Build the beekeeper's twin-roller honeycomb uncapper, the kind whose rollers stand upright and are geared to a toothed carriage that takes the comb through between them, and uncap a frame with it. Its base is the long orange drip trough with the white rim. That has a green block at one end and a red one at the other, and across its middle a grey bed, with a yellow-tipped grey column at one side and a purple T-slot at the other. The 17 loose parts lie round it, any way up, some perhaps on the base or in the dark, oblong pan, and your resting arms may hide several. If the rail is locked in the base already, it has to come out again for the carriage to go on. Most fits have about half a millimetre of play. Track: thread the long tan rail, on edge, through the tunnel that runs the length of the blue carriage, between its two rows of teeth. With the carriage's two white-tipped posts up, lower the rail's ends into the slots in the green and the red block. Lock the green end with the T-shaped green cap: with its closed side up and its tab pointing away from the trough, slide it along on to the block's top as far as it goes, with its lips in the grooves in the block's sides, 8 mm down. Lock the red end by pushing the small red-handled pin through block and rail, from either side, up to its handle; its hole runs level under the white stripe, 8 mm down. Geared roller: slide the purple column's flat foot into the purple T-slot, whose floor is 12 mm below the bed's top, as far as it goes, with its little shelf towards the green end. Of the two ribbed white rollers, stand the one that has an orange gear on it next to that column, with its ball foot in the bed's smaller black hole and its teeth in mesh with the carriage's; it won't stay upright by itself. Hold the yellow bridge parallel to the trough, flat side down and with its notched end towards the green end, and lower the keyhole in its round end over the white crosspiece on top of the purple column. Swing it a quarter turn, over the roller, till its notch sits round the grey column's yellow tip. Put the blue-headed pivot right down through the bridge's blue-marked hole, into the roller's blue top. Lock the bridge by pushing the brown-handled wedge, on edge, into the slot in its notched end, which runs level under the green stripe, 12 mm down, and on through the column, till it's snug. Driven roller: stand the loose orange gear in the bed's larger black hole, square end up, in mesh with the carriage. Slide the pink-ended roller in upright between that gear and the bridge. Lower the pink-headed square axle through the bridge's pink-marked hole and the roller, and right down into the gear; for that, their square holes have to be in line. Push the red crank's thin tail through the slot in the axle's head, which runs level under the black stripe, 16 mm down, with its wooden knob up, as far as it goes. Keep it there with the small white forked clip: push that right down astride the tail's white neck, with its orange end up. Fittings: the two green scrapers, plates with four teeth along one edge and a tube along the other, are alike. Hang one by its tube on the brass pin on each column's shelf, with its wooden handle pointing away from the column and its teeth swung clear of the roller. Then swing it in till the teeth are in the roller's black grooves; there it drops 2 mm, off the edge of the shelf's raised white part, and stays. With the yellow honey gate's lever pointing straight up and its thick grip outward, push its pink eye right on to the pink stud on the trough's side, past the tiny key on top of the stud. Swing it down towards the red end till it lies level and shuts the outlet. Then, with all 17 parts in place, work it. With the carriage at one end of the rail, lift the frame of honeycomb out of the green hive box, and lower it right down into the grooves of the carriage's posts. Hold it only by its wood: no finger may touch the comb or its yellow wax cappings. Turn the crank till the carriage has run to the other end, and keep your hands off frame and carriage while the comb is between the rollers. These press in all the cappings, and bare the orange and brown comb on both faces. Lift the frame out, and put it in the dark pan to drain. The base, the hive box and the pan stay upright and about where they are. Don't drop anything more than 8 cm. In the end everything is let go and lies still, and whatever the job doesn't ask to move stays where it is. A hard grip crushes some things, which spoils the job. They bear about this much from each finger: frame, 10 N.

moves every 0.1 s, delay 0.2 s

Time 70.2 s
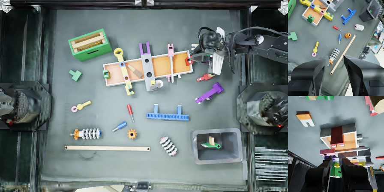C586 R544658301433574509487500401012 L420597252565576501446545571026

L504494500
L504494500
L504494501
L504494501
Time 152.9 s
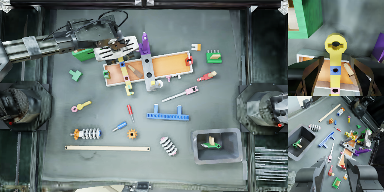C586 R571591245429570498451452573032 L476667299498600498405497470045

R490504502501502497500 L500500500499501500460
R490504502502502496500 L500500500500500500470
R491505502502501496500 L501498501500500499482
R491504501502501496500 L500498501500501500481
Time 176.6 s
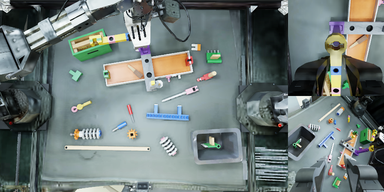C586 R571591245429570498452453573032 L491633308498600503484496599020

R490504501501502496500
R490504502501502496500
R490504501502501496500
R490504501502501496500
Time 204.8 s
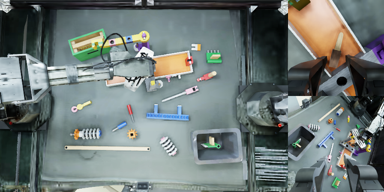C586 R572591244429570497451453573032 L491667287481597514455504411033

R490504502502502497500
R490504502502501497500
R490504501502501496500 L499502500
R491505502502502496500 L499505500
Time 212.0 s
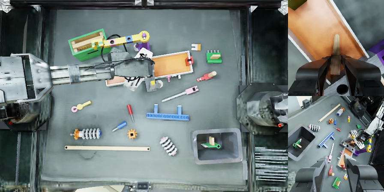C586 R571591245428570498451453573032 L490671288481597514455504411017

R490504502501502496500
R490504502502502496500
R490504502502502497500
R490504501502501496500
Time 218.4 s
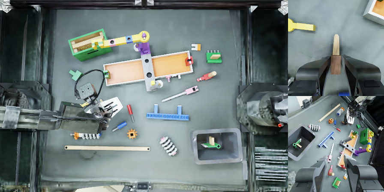C586 R571591245429570498451452573032 L460671250486597519413497450017

R490504501501501497500
R490504501502501497500
R490504502502502496500
R490504502502501496500
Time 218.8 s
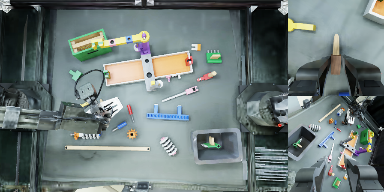C586 R571591245429570498452453574032 L460671250486597519413497450017

R490504501501501496500 L499502501
R490504502501502497500 L499504501
R490504502501502497500 L500505501
R490504502502501497500 L501505500500501500490
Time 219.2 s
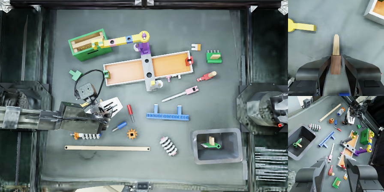C586 R572591245429570498452453574032 L460671250485597519413497450017

R490504502502501497500 L501505500
R490504502502501497500 L501505501
R490504501502501496500 L500503500
R490504501502501496500
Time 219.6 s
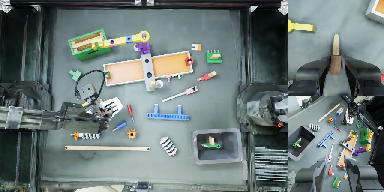C586 R571591245428570498452453574032 L460673250485597519413497451017

R491505501501501496500
R490504501501501497500
R490504502501502497500
R490504503502502496500
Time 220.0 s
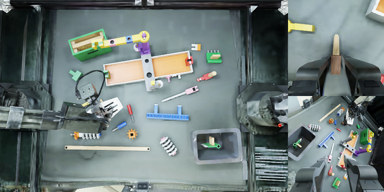C586 R572591244429570497451453573032 L460673250485597519413496451017

R491505502502502496500
R490504502502502496500
R490504501502501496500
R490504501502501497500
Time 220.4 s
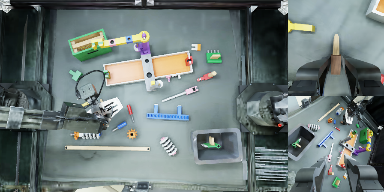C586 R571591245429570498452453574032 L460673250485597519413497451017

R490504502501502497500 L500499500
R490504501501502496500 L500498500
R490504502501502496500
R490504502502501496500
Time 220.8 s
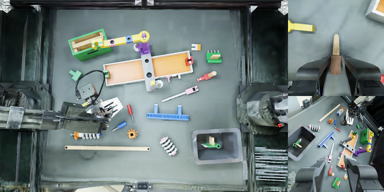C586 R571591245429570498451453574032 L460673250485597519413497451017

R490504503502502496500
R490504502502502497500
R490504501502501497500
R490504501502501497500
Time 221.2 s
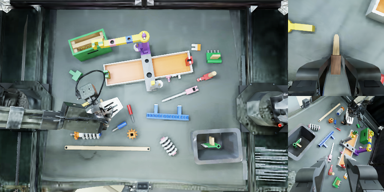C586 R571591245429570499452453574032 L460673250485597519413497451017

R490504501502501496500
R491505502501502496500
R491505502501502496500
R490504503501502496500
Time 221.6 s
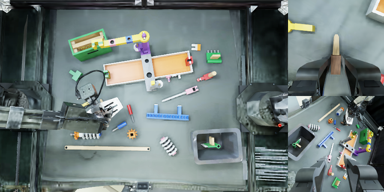C586 R572591244429570497451453573032 L459673250485597519413496451017

R490504502501502497500
R490504503501502497500
R490504501502501497500
R490504502502501497500
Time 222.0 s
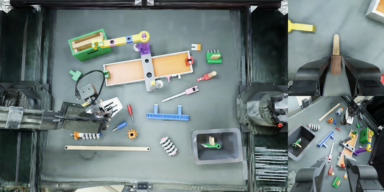C586 R572591245429570498451453573032 L460673250485597519413497451017

R490504501501501496500
R491505502501502496500
R490504502501502496500
R490504502502502496500
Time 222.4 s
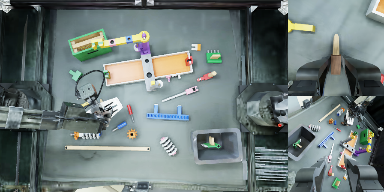C586 R571591244429570497451453573032 L460673250485597519413497451017

R490504502502502496500
R490504501502501497500
R490504502502501497500
R490504502502501496500
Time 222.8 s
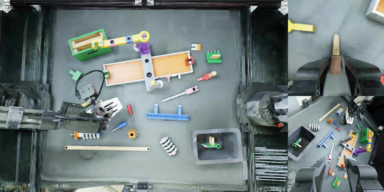C586 R571591245429570498451453573032 L459673250485597519413497451017

R490504502501502496500
R490504502501502496500
R490504502501502497500
R490504502502502497500
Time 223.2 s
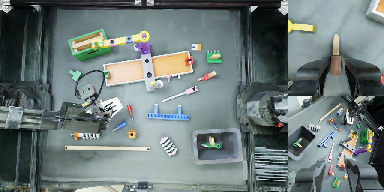C586 R572591245429570498451453573032 L459673250485597519413497451017

R490504502502502497500
R490504501502501496500
R491505501502501496500
R490504502502502496500
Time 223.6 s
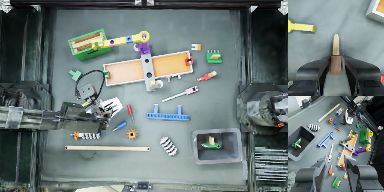C586 R571591245428570498451453573032 L459673250485597519413497451017

R490504502501502496500
R490504502501502496500
R490504503502502497500
R490504502502502497500
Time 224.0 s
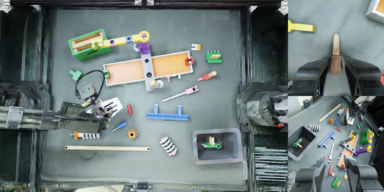C586 R572591245429570498451453573032 L459673250485597519413497451017

R490504501502501497500
R490504500501500496500
R491505501501501496500
R490504503501503496500
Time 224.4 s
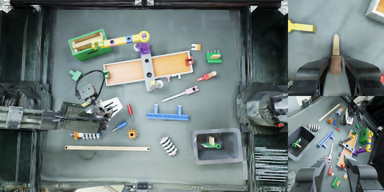C586 R572591244429570497450452573032 L459673250485597519413497451017

R490504502501502497500
R490504501502501497500
R490504502502501497500
R490504501502501497500
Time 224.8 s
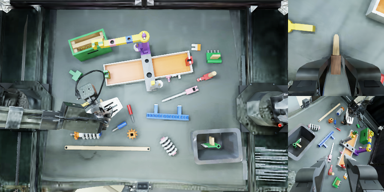C586 R571591245429570498452453574032 L459673250485597519413497451017

R491505502501502496500
R491505501501501496500
R491505501501502496500
R490504503501502496500
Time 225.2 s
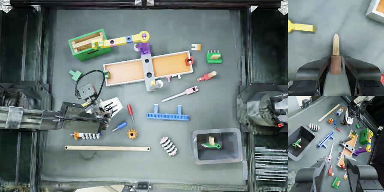C586 R572591244429570497451453573032 L459673250485597519413497451017

R490504502502501497500
R490504503502502497500
R490504502501502496500
R490504501501501496500
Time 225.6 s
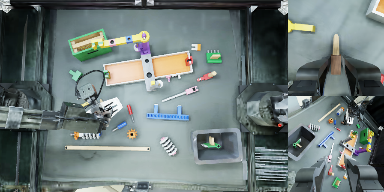C586 R571591245428570498452452573032 L459673250485597519413497451017

R490504501501502496500
R490504502502502496500
R490504502502501497500
R490504501502501497500
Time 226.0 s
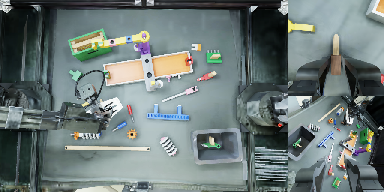C586 R571591245429570498452453574032 L459673250485597519413497451017

R490504502501502496500
R490504502501502496500
R490504502502502496500
R490504503502502497500
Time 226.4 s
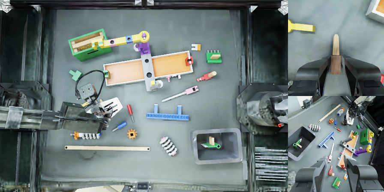C586 R572591244429570497451453573032 L459673250485597519413497451017

R490504501502501497500
R490504501501501496500
R490505501501501496500
R490504503501502496500
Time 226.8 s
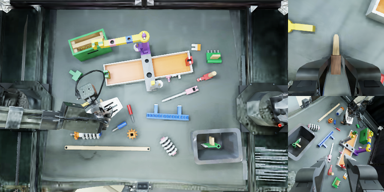C586 R572591244429570497451453573032 L460673250485597519413497451017

R490504503501503497500
R490504502501502497500
R490504501502501497500
R490504501502501496500
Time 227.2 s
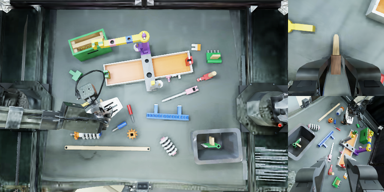C586 R572591245429570498452453574032 L460673250485597519413497451017

R490505501502501496500
R490504502502502496500
R490504502501502496500
R490504501501501496500
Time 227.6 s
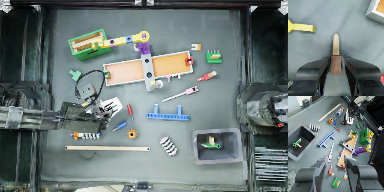C586 R571591245428570498452452573032 L460673250485597519413497451017

R490504502502502496500
R490504502501502497500
R490504501502501497500
R490504502502501497500
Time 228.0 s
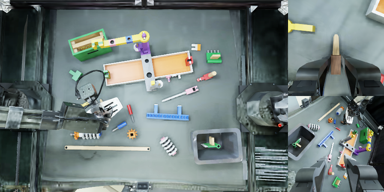C586 R572591245429570498451453573032 L460673250485597519413497451017

R490504501502501496500
R490504501501502496500
R490504501501502496500
R490504501501501497500
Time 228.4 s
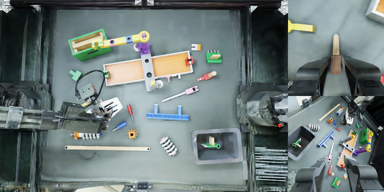C586 R571591245429570498452452573032 L460673250485597519413497451017

R490504501502501496500
R490504502502502496500
R490504502502502496500
R490504501501501497500
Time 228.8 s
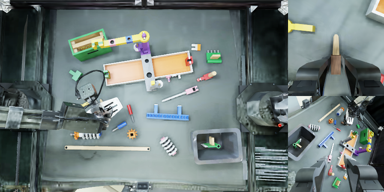C586 R572591245429570498452452573032 L460673250485597519413497451017

R490504501501501497500
R490504502501502497500 L500500500500500500516
R490505503502502496500 L500500500500500500516
R490505502502501496500 L500500500500500500513
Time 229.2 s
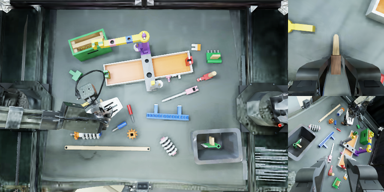C586 R571591245428570498452453574032 L460673250485597519413497451019

R490505501502501496500
R490505502501501496500
R491505501502501496500
R490504503501503496500
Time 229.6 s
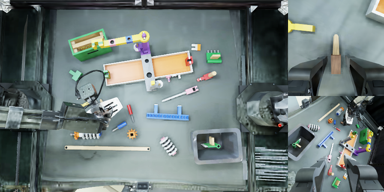C586 R572591244429570497451452573032 L460673250485597519413497451032

R490504501501501496500 L502484497
R490504501502501496500 L504468493
R490504502502502497500 L506461487499506500500
R490504502502502497500 L505462483498512501500
